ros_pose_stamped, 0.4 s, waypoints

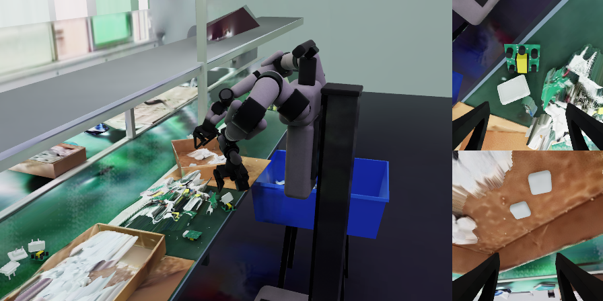R 488 -173 126, 43 -4 -90, 16 99 3, 52. L 226 134 92, 25 -19 -95, 69 73 3, 71. Camera -376 1612 823, 36 -87 -34, -92 -38 0
right_pose: {position: {x: 0.4877, y: -0.1730, z: 0.1262}, orientation: {x: 0.083, y: 0.972, z: -0.002, w: 0.222}}
right_gripper: {position: 0.0524}
left_pose: {position: {x: 0.2258, y: 0.1344, z: 0.0919}, orientation: {x: 0.367, y: 0.917, z: -0.043, w: 0.152}}
left_gripper: {position: 0.0710}

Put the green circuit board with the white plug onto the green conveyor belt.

right_pose: {position: {x: 0.4856, y: -0.1771, z: 0.1265}, orientation: {x: 0.089, y: 0.972, z: -0.008, w: 0.217}}
right_gripper: {position: 0.0522}
left_pose: {position: {x: 0.2202, y: 0.1243, z: 0.0704}, orientation: {x: 0.378, y: 0.912, z: -0.056, w: 0.148}}
left_gripper: {position: 0.0706}
